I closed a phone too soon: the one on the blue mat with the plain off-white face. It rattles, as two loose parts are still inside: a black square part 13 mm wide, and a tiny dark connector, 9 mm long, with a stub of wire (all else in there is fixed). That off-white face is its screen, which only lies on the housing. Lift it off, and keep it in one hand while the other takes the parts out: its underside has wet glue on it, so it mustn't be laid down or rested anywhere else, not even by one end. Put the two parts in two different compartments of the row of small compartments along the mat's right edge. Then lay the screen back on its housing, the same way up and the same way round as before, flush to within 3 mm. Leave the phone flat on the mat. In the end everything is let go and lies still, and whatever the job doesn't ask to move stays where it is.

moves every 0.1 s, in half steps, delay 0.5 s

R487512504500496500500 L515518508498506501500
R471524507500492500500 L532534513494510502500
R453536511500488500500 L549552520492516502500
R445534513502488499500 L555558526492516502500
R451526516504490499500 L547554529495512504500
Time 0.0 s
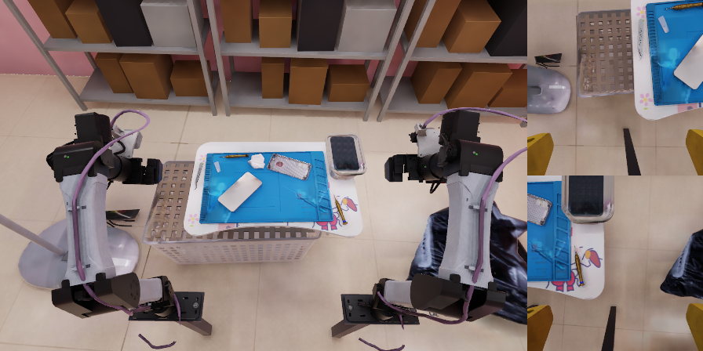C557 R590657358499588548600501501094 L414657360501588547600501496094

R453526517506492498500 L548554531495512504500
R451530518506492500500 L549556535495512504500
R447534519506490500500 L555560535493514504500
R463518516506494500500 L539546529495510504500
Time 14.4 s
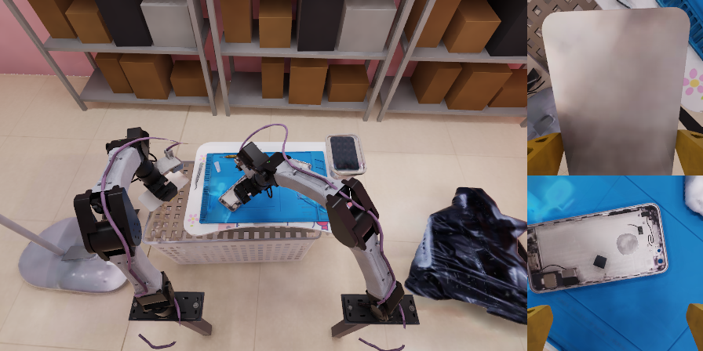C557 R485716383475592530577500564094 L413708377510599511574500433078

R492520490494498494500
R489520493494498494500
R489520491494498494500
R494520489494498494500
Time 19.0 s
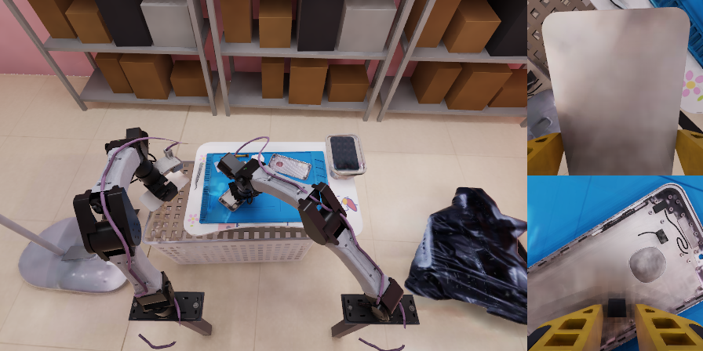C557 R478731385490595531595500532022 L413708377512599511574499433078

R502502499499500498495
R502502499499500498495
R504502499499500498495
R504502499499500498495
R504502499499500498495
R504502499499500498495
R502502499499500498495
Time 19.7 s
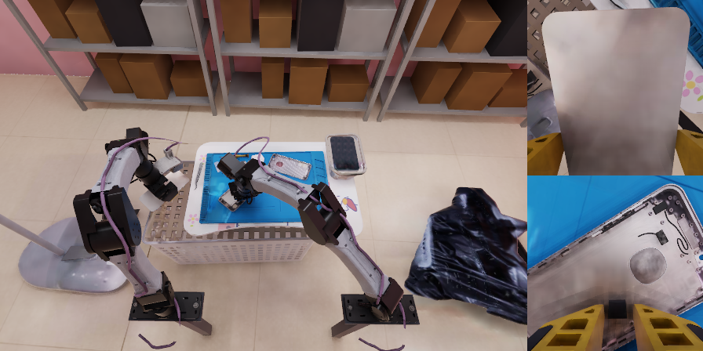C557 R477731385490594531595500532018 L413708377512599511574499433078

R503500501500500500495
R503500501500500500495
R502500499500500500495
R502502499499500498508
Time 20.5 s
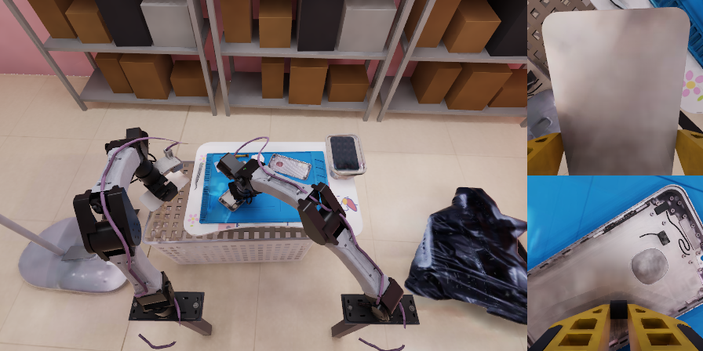C557 R477731385490594531595500532011 L413708377512599511574499433078

R499428503506496506500
R499398504510494511500
R504380507514490517500
R510360505517486520500
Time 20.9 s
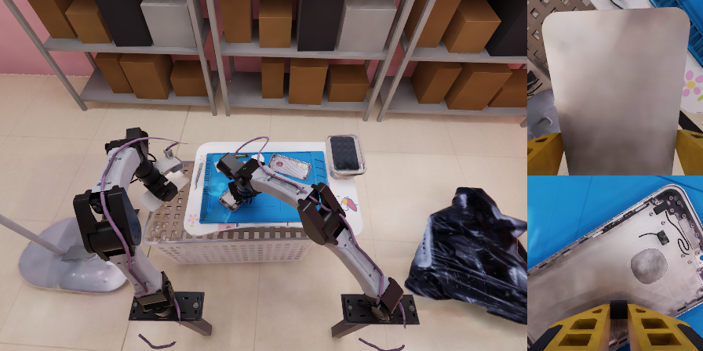C557 R478731385491595531595499532011 L413708377512599511574499433078

R520354504519482521500
R525360507521480525500
R537378505521474525500
R544390500520470523500
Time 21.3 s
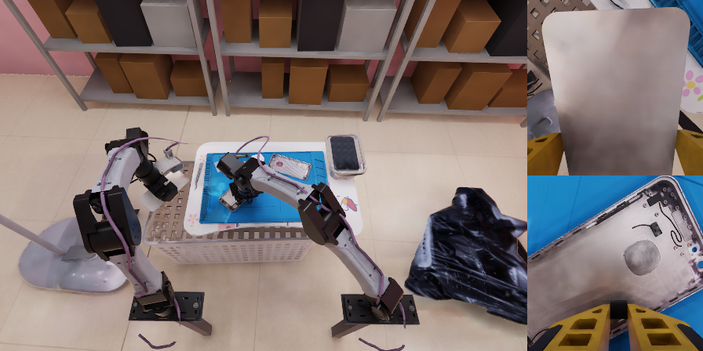C557 R480729383493595529594497533011 L413708377512599511574499433078

R523406505520474523500
R523418505519472521500
R531432505519468521500
R541442497516468518500
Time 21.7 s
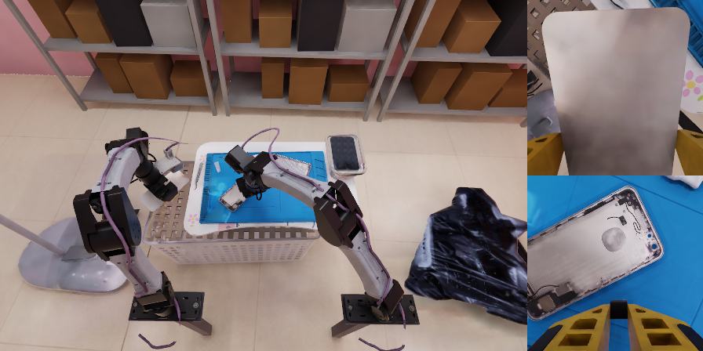C557 R488717382490594532592497539011 L413708377512599511574499433078

R545446502516466518500
R542450507516466518500
R543458503516464516500
R546468500513462515500
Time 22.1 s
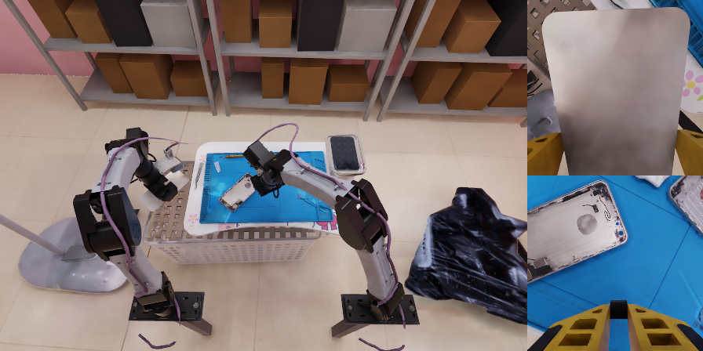C557 R499713380486594532588497548011 L413708377512599511574499433078

R546470500513460515500
R547472502513460515500
R545474502513460515500
R545478502513460515500
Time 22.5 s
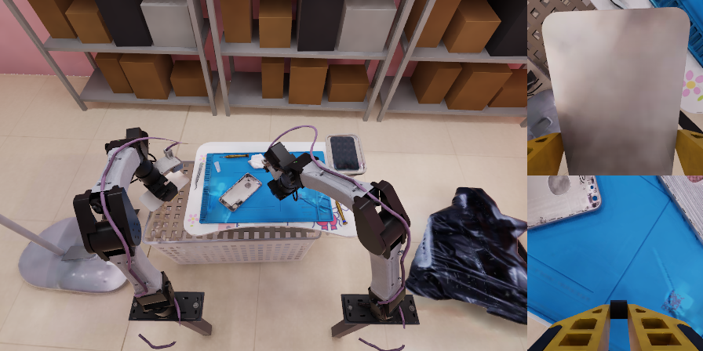C557 R512715378484595528582497557011 L413708377512599511574499433078

R545482502513460513500
R521474506513466515500
R521478508513466515500
R526484508511466515500
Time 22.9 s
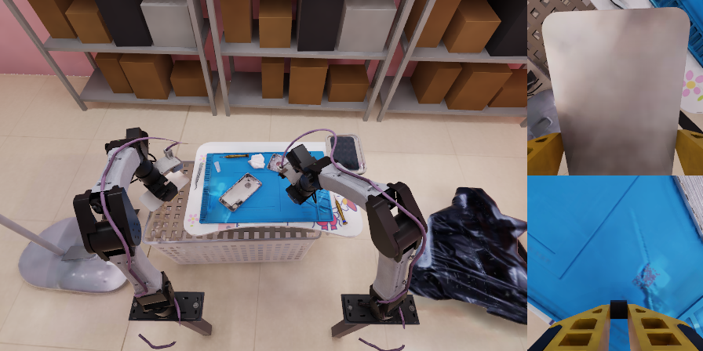C557 R526720375482596522574498568011 L413708377512599511574499433078

R533492504509468514500
R529490505509472514500
R518486509511472515500
R510486511511474515500
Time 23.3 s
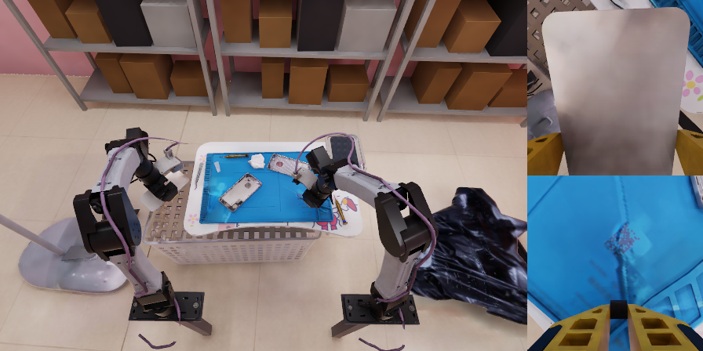C557 R536724374481597517565500576011 L413708377512599511574499433078

R506486513513476515500
R502486514513478515500
R495486512511482513500
R490486514511484513500
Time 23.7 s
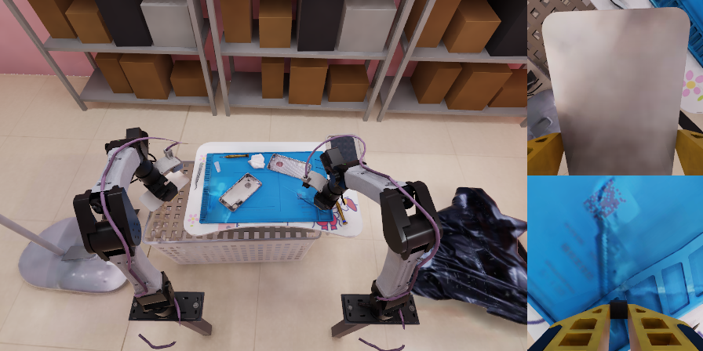C557 R545728373479597512558502582011 L413708377512599511574499433078

R486490515509486514500
R487490517509488514500
R487488519511488513500
R486486521511490513500
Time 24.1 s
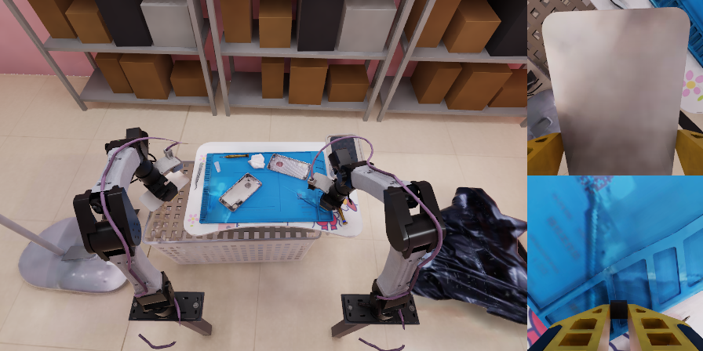C557 R549729373477597511551502586011 L413708377512599511574499433078

R483488525513492513500
R482486523511494513500
R482486523512494511500
R482486523512494511500
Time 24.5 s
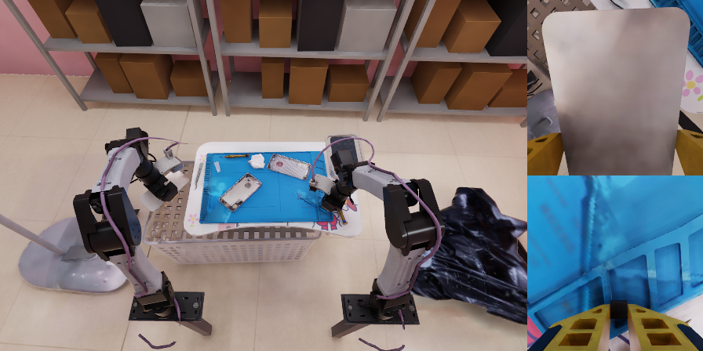C557 R550731373476597509548503588011 L413708377512599511574499433078

R482486523512496511500
R484486522512496511500
R482486523512496511500
R483486520510496511500
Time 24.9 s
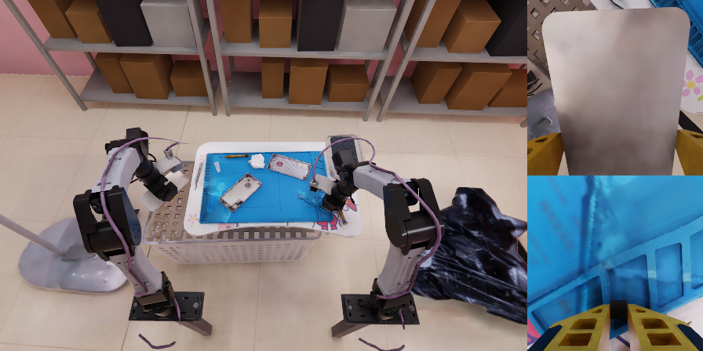C557 R550731373475596509547504588011 L413708377512599511574499433078

R486486515508496510500
R491488505504498505500
R496490501
R499490498
R501492497
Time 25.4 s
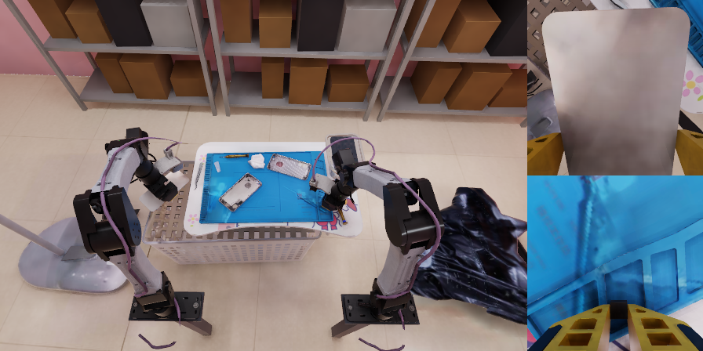C557 R549731375473596512546502589011 L413708377512599511574499433078

R502492499
R502492499
R502492499
R501492502
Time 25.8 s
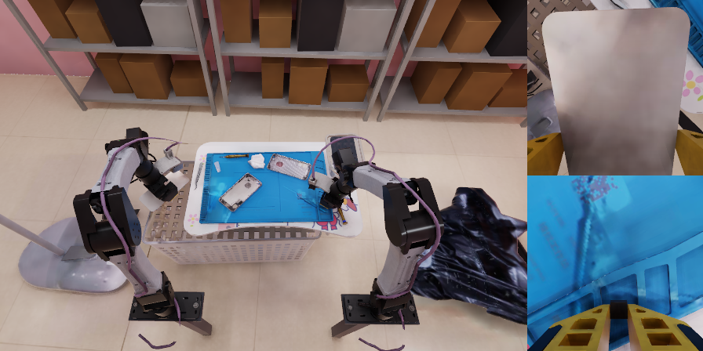C557 R548731376470595513545502589011 L413708377512599511574499433078

R501492502
R499492504
R499494504
R501496502
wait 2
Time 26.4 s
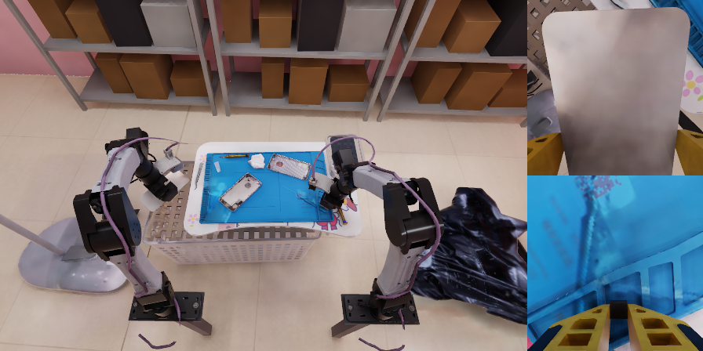C557 R548730375471595512545502589012 L413708377512599511574499433078

hold
hold
hold
R503506501
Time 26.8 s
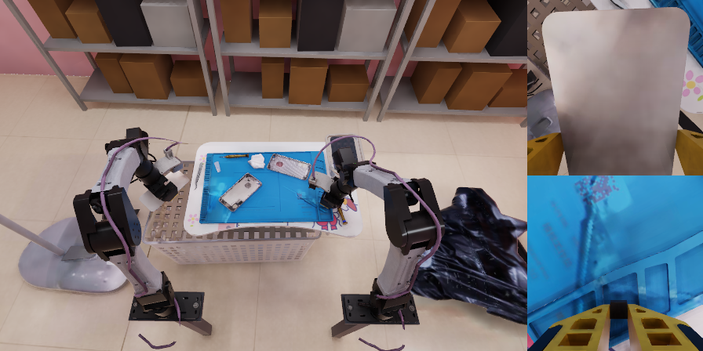C557 R548729376470595513545502589012 L413708377512599511574499433078

R504510501
R504512501
R504512501
R504512501500500500514
R504514501500500500511
R504514499498500501506
R503514497
R502514493
R501514491
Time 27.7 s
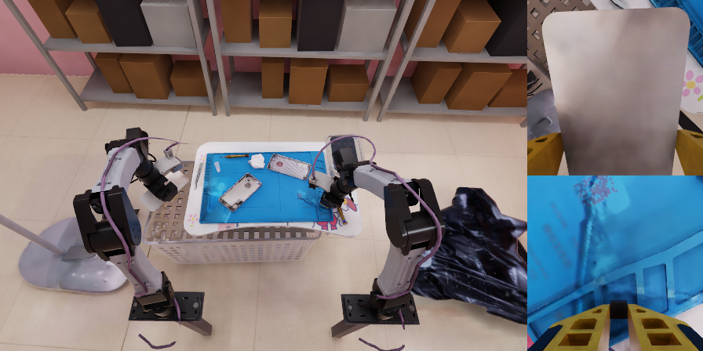C557 R548729376470595514545501589016 L413708377512599511574499433078

R499508492
R500500494
R497486497
R495474497
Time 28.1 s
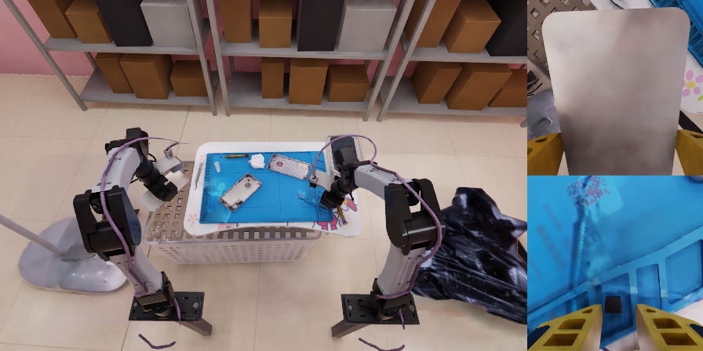C557 R548729377470594515546500589023 L413708377512599511574499433078

R478462505500502500495
R461448517503506501495
R438444529505508503495
R419446530505512503500
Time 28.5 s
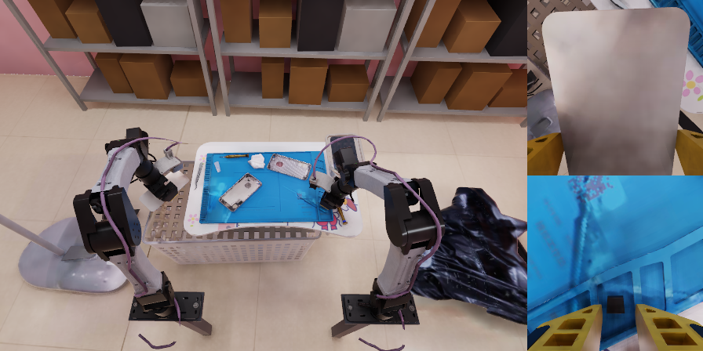C557 R548730376470595514545501589023 L413708377512599511574499433078

R436462523503512501500
R440478522498514501500
R438488522496518499500
R423486529497518499500
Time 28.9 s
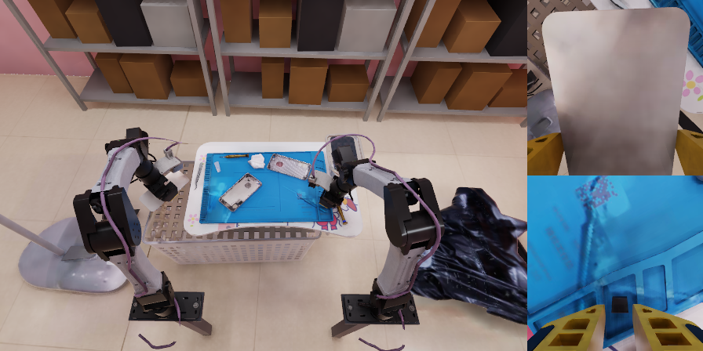C557 R544726377470594513545502589018 L413708377512599511574499433078

R440484522499514498500
R440482524502514499500
R439486526502516499500
R423488534502518499500
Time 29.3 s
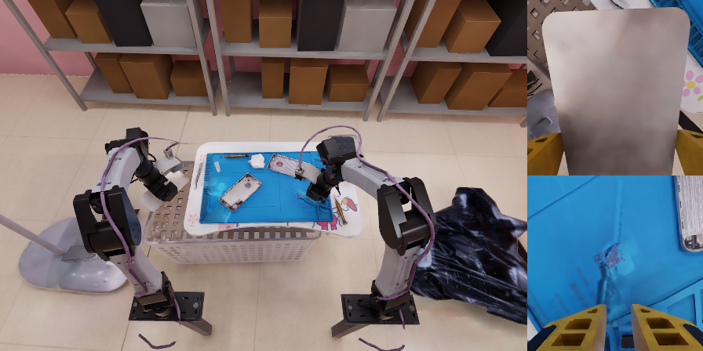C557 R534722381469594516548501588017 L413708377512599511574499433078

R435488525502514499500
R434490523502514499500
R435490527500516500500
R421492534502518499500
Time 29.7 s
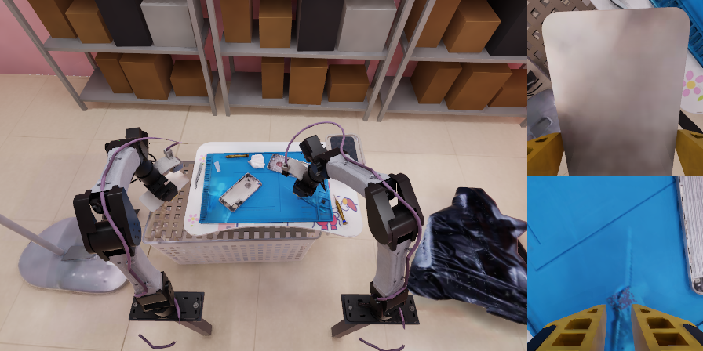C557 R523721384469594517552501586017 L413708377512599511574499433078

R436492523502514499500
R437496518502514499500
R436498523502516499500
R423498534502518499500
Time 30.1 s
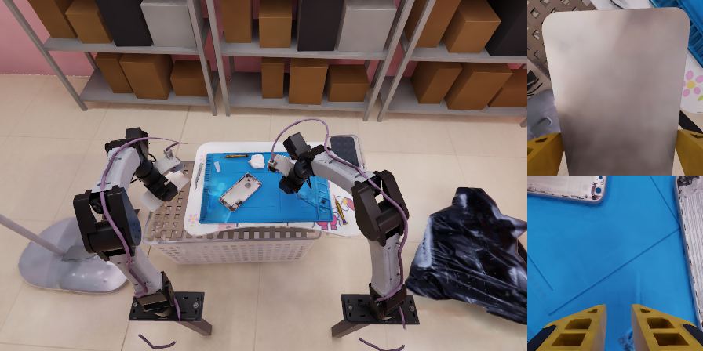C557 R512721388469593519555501584017 L413708377512599511574499433078

R436498523502514499500
R444502516500514500500
R456504512499514498500
R454502519502514499500
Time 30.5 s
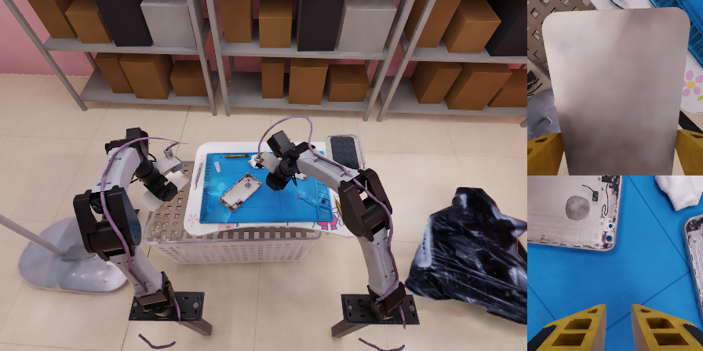C557 R501721392469593521558501581017 L413708377512599511574499433078

R456504514502512499500
R469500508501510497500
R475500508501508497500
R480502509501508497500
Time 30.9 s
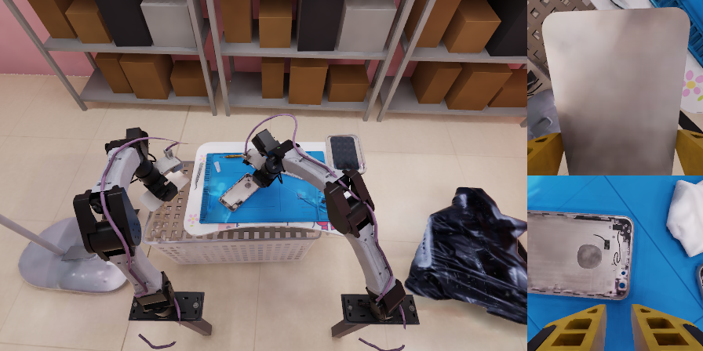C557 R490722395469593522561502579017 L413708377512599511574499433078

R480504509504508499500
R478506505504506499500
R480502504504506499500
R481502506504506501500
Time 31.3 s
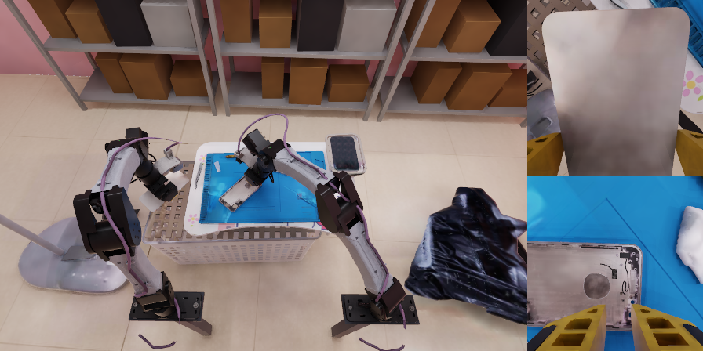C557 R485724397470593523563502577017 L413708377512599511574499433078

R483504507504506501500
R485502507504506501500
R486500509504506501500
R486496509504504501500
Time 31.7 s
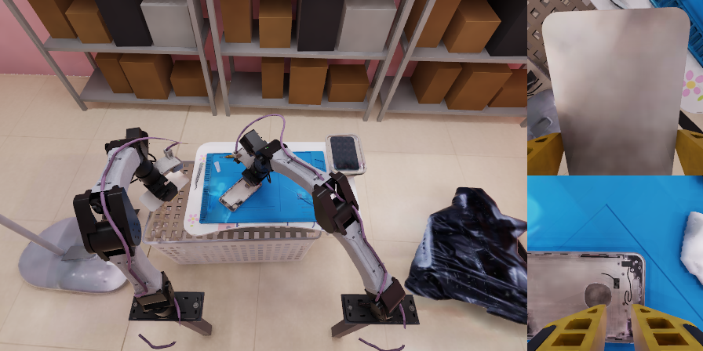C557 R483726397471593523564502576017 L413708377512599511574499433078

R486492509506504500500
R487490506506504500500
R489492506504504501500
R489492504
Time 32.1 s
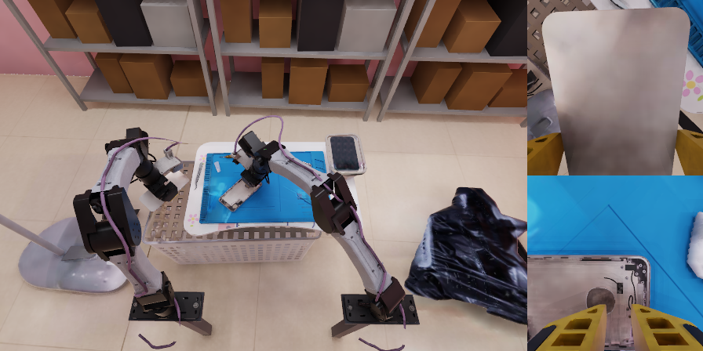C557 R483727397471593522565502576017 L413708377512599511574499433078

R493494504
hold
hold
hold
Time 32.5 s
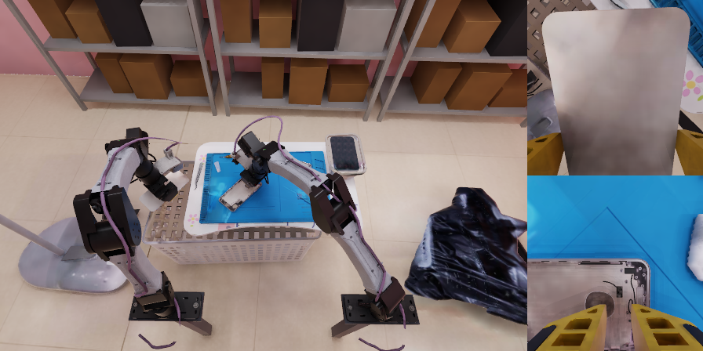C557 R482727397471593524566501575017 L413708377512599511574499433078

hold
hold
hold
hold
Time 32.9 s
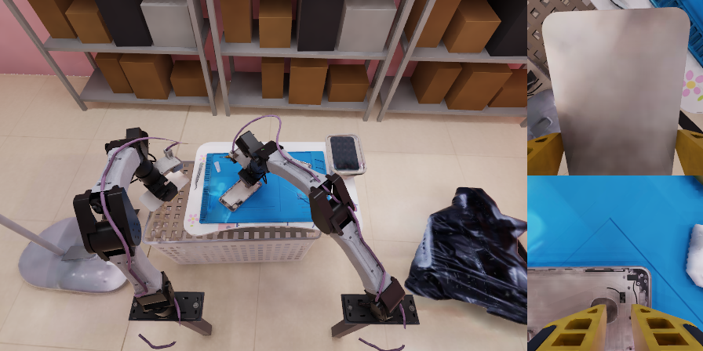C557 R481726398471592525567501574017 L413708377512599511574499433078

R499506503
R497514505
R497512505
R497516505
R496514506
R494512508
R494512508
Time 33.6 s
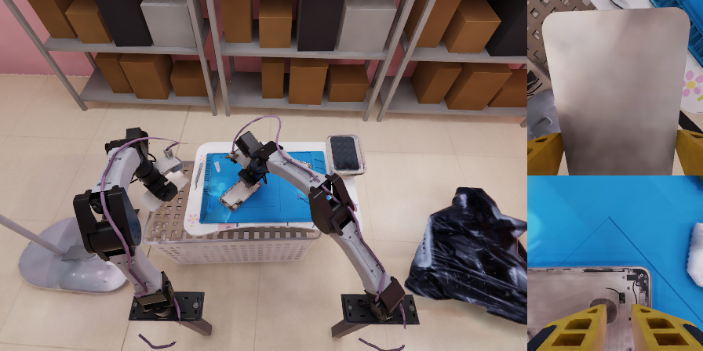C557 R481727398471592525567501574017 L413708377512599511574499433078

R494510508
R496506508
R496508506
R499508504
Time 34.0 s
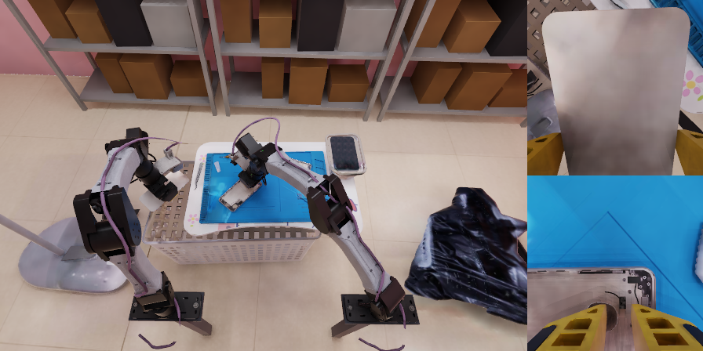C557 R481730398472593524567501574017 L413708377512599511574499433078

R499510503
R501510502
R503510501
R502508499
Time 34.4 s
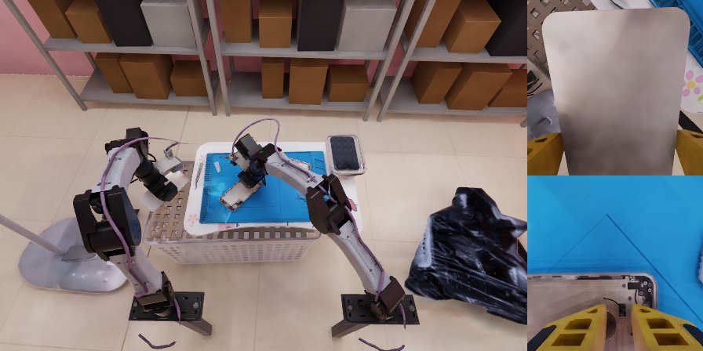C557 R480731399472593525567501574017 L413708377512599511574499433078

R500508500
R502508499
R504508499
R504506499
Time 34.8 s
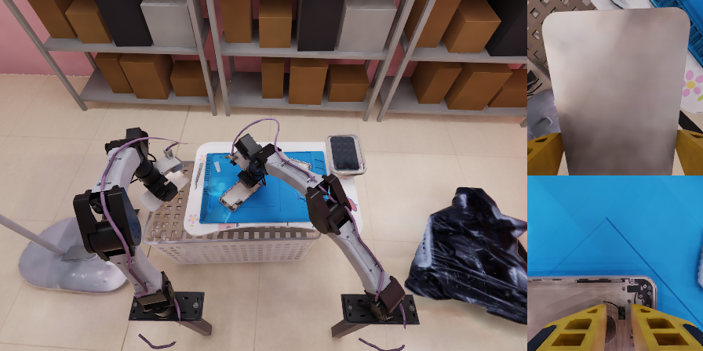C557 R480731399471593525567501574017 L413708377512599511574499433078

R504506499
R505506496
R505506496
R505506496
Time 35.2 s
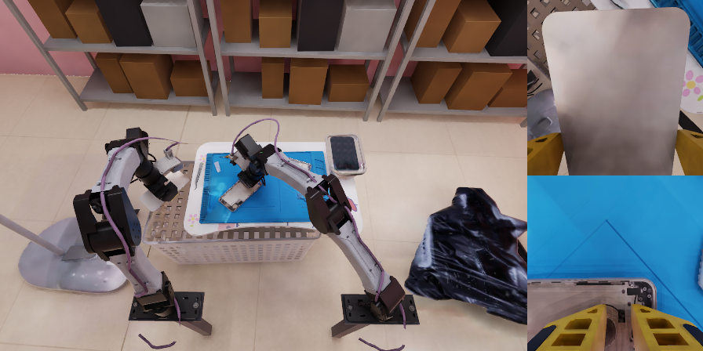C557 R480731399471592526567500574017 L413708377512599511574499433078

R504506494499500498495
R504506494499500498495
R505506496497500497495
R507506496497500497495
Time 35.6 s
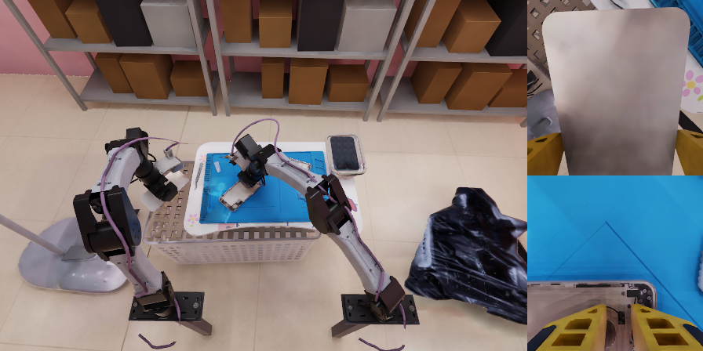C557 R479731400470592526567500574017 L413708377512599511574499433078

R505504496497500497495
R503506495497500497495
R503504497497500497495
R501504497
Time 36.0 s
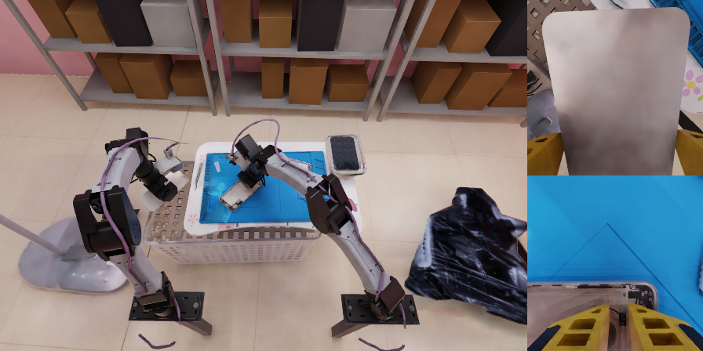C557 R479731400469591526567501575012 L413708377512599511574499433078

hold
hold
R502502499500500500508
hold
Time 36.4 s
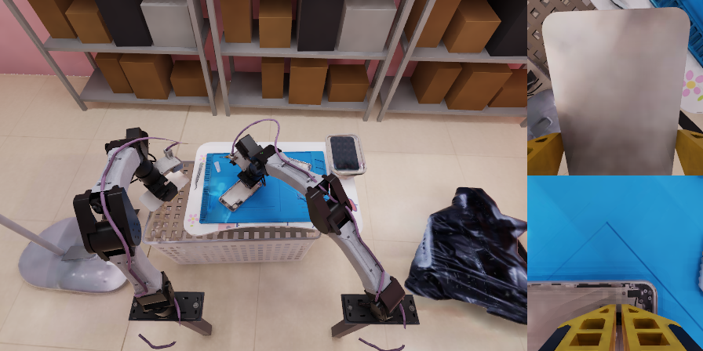C557 R479731399470592526567500574003 L413708377512599511574499433078

hold
hold
R501504497
R501504497
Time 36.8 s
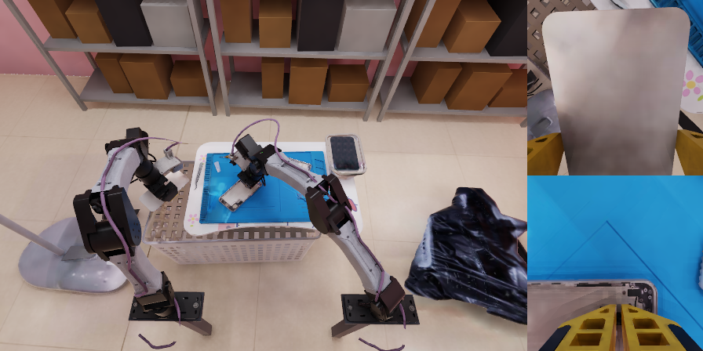C557 R479731399470592526567501574003 L413708377512599511574499433078

R503504497
R503504497
R503504497
R503504497
R501504497
R501504497
R503504497
R501498497
R501492497
R500470500500500500500
R499446503503500503500
R501416504508504506500
R499390511514508510500
R498380513517510513500
R507356517521516519500
R514338518524520524500
R505352522524516524500
R516356524527520525500
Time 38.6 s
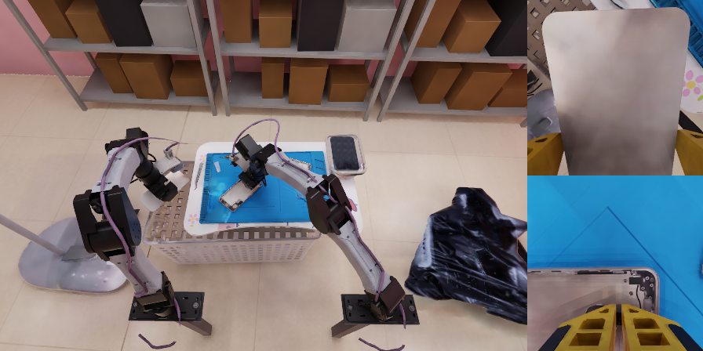C557 R482731397474594522567501574003 L413708377512599511574499433078

R533368525529526524500
R530388522524524522500
R536392528526530523500 L509502503
R540398531529534524500 L518506505
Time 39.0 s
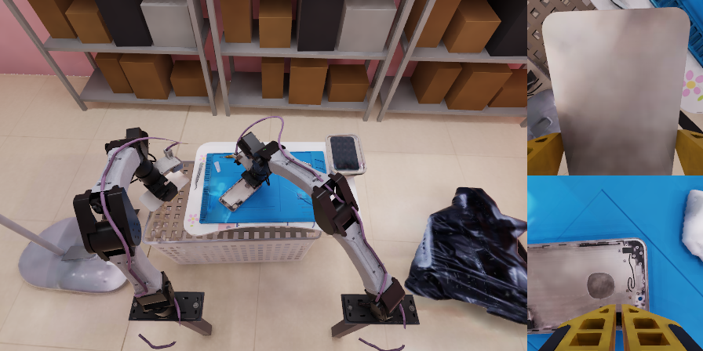C557 R486722394476594524571500570003 L413708377512599511574499433078

R547410523526534521500 L523506505
R551418528526536521500 L536510507
R553424533526538521500 L547512510
R554434531525538519500 L550514511
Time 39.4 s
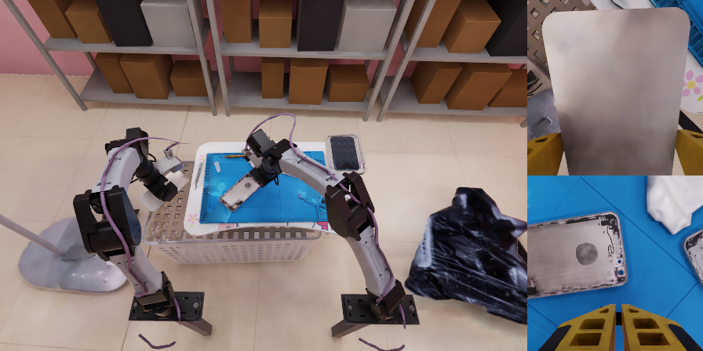C557 R494716393477593529578500563003 L413708377512599511574499433078

R556438530525540517500 L559518514
R557440532525540517500 L566522516
R555440533525538517500 L571524517
R557444534525538517500 L575524518
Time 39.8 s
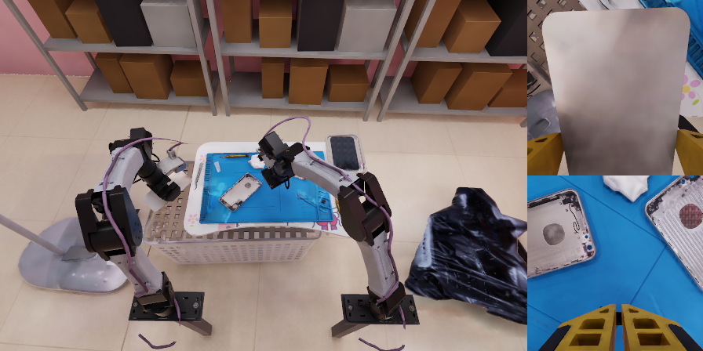C557 R506717390483594531587499549003 L417709377512599510574498432078

R557446534526538515500 L578524521
R557450534525538513500 L583522523
R531442538527528512500 L559514521501494502500
R534450539525528513500 L559510527504494501500
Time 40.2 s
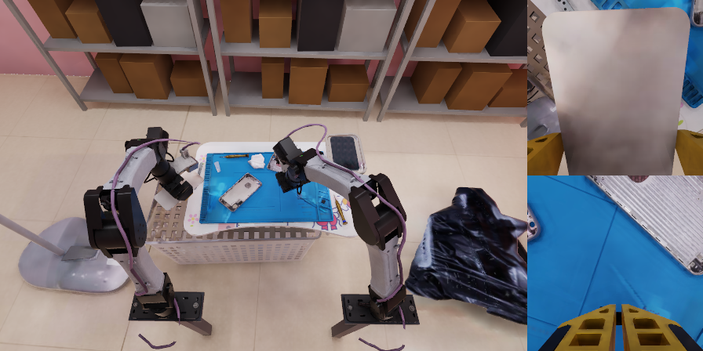C557 R520720387491594532594498533003 L428711379512599510572498431078

R540458540525530511500 L563506532506494500500
R555470535522534510500 L577510536506494500500
R542460539524528509500 L566508529504496501500
R533462544524524509500 L566510527504494501500
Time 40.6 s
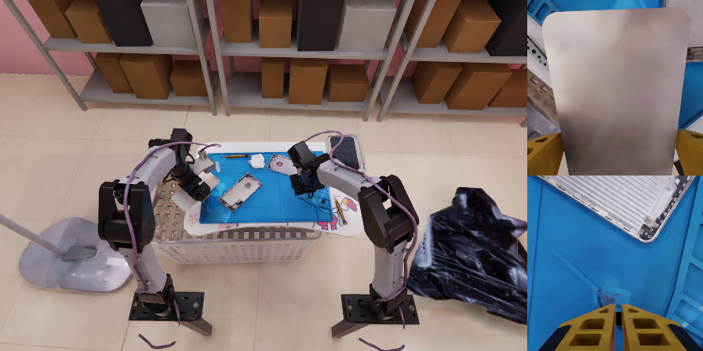C557 R532724385498595532599497516003 L441716379512599507572496431078

R526460548526520510500 L559510527504494501500
R526466548526520510500 L560510531506494500500
R523468545524518509500 L559510527506496500500
R518466549523514507500 L550510524504496501500
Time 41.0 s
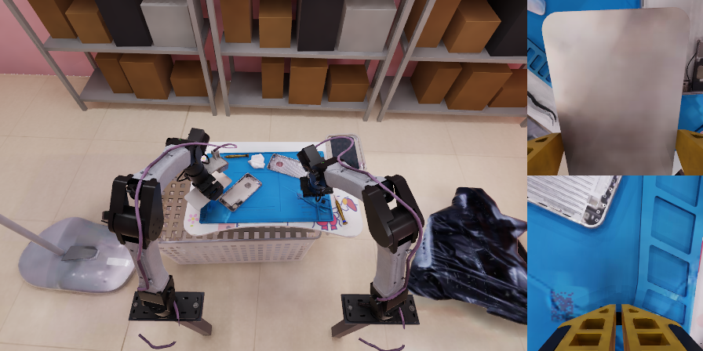C557 R542729384504596529600495503003 L451718382512599507572496431078

R516470549523512505500 L539508523504494501500
R519472551522510503500 L530508522504494501500
R521476552522510503500 L527506519504496501500
R524478553524510503500 L526506517
